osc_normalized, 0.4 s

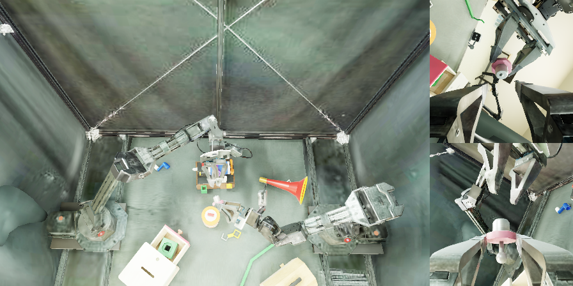R 32 -4 270, 50 87 0, 43 -25 -87, 36. L 96 10 290, -96 -9 -28, -20 -47 86, 34. Camera -229 12 1245, 45 0 -89, 2 -100 1

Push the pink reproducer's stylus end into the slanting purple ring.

[0.047, 0.001, -0.040, 0.008, 0.088, -0.023, 1.00, -0.052, 0.252, 0.012, -0.122, -0.416, -0.020, -0.33]
